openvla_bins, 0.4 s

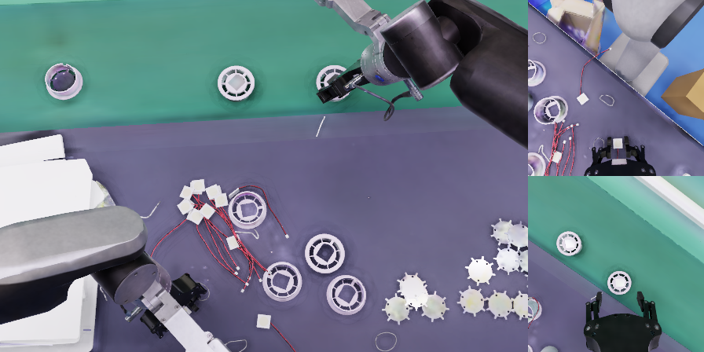R 121 -146 970, -21 -2 98, 78 -61 15, 68. L -117 196 942, 19 42 89, -70 69 -18, 26. Camera 976, 0 -25 -97

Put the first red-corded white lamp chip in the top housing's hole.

148 157 108 126 125 106 255 128 129 130 128 128 128 93
